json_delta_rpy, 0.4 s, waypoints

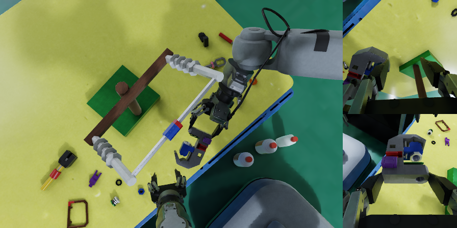R 473 -39 163, -19 68 -71, 89 43 18, 74. L 455 123 177, 42 -25 -87, 52 85 1, 55. Camera 463 91 957, 14 -13 -98, -67 -74 0

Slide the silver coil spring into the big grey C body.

{"right": {"position": {"x": 0.2, "y": 0.1, "z": 0.1}, "rotation": {"roll": 0.1, "pitch": 0.0, "yaw": 0.0}, "grip": 0.32}, "left": {"position": {"x": 13.1, "y": 50.4, "z": -14.9}, "rotation": {"roll": -2.3, "pitch": 7.9, "yaw": 26.4}}}
